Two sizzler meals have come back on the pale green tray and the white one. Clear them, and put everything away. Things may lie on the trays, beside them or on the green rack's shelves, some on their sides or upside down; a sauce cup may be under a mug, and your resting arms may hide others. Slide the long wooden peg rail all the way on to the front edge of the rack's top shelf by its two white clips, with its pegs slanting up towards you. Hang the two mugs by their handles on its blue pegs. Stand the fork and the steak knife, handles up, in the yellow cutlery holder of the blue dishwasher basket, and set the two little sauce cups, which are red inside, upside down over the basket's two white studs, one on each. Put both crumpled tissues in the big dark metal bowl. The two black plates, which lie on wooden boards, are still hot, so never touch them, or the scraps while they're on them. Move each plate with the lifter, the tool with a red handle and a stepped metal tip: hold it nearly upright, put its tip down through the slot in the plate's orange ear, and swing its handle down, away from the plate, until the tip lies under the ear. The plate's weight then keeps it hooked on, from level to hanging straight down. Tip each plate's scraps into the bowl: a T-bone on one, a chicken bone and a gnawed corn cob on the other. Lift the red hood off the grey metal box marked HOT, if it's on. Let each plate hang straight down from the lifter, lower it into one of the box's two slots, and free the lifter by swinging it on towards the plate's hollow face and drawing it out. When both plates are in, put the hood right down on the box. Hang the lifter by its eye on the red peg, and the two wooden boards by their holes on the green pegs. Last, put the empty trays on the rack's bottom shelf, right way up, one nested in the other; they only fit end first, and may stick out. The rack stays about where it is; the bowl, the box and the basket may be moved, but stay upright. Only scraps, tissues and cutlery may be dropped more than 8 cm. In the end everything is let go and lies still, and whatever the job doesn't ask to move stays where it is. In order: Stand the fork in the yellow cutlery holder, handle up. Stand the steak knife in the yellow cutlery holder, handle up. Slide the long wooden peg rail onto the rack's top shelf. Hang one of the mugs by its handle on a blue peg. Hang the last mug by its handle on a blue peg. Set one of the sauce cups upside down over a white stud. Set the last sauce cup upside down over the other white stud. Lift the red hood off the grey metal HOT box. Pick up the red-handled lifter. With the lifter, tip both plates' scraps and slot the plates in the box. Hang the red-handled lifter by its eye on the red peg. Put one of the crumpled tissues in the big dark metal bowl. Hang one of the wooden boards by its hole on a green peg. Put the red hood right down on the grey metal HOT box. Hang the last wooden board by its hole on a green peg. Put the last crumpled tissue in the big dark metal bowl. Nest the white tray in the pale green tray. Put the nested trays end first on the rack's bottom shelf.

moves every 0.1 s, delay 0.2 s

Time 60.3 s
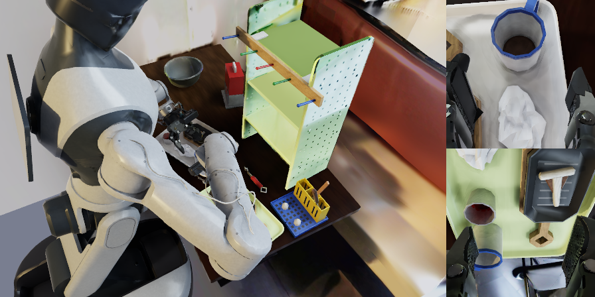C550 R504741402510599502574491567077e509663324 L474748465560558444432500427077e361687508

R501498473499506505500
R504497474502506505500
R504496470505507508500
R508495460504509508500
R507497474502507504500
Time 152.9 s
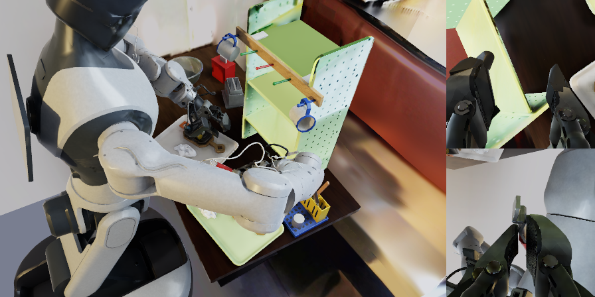C550 R512727420425553539459509409006e521648344 L503706446568568474430571505042e414678525

R503499502496509507495e502495504 L496497483506510499500
R502500501497506505495e503491507 L500502488504506500500e516488501
R502501500496504503495 L502506489503505500500e517486501
R502500501497504503495 L504506491503505500500
R501500501498503503495 L503505493502504500500
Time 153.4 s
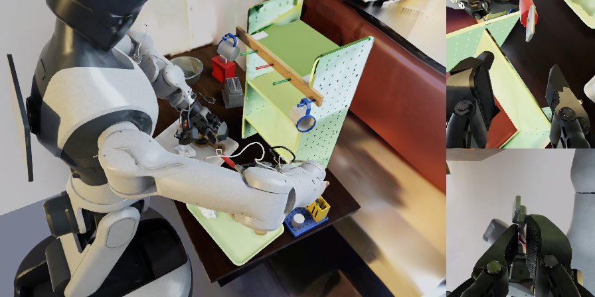C550 R513725422425544549444496417006e522647344 L501705435563571468434571526042e423675523

R501501500498503502495e503490510 L503503494502503500500
R501502500498503502495e504488512 L502503495502502500500e511488501
R501502498497501501495 L502503495501502500500e512485502
R501500500498502502495 L502504496502503500500
R501500501499502502495 L502504495502503500500
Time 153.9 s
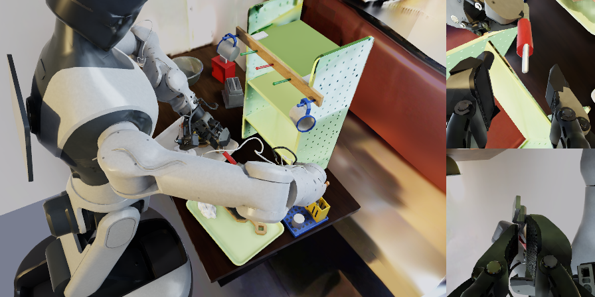C550 R514725423425542552439491421006e522644347 L502707432562571467436570532042e429671523

Re502493509 L501502497
R501502499e502492509 Le503495501
R501502498
hold
hold
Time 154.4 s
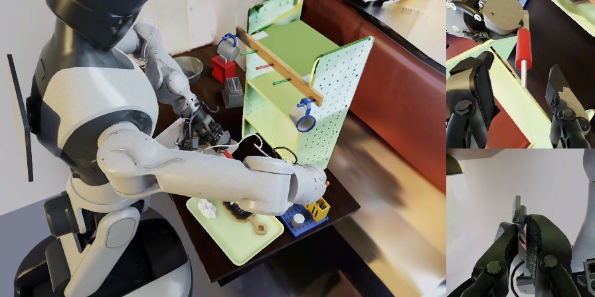C550 R514724423425540553438488422006e523642349 L503708430561572466437570535042e431669522

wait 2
L506508497
L511514494501499501500
L510514493
L508511493
L506508495e508495497
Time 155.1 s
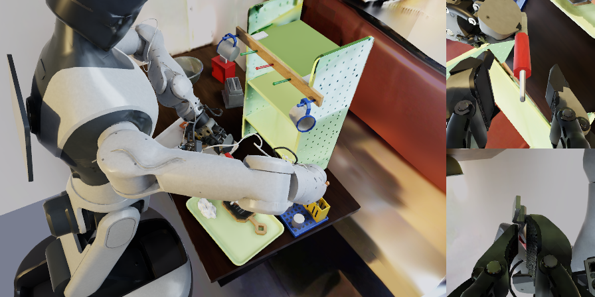C550 R514724423426541553438488422006e523642349 L505711429560573467436569535042e433669521

L505506496e508494498
L505505498
L504505497
L504504497
L504504497
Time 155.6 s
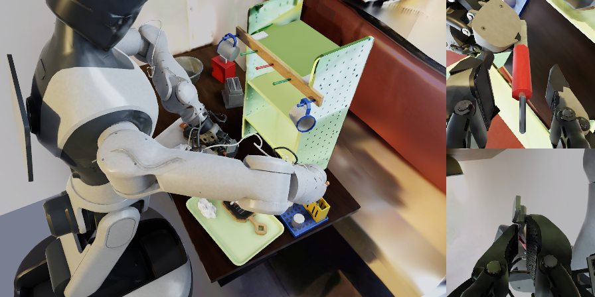C550 R514724423426541553438488422006e523642349 L508715427560573468436568535042e436669519

L504505497
L502504497
L500502498500500500460
L500500498500500500460
L500500499500500500472e503496500
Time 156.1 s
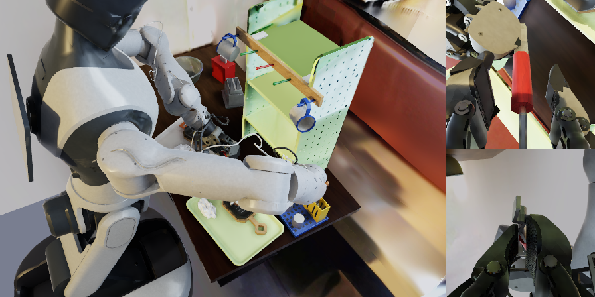C550 R514724423426541553438488422006e523642349 L510717426560573468436568535035e437669518

L500500499500501500485
L500500499500501500485
L500499499500500500485
hold
hold
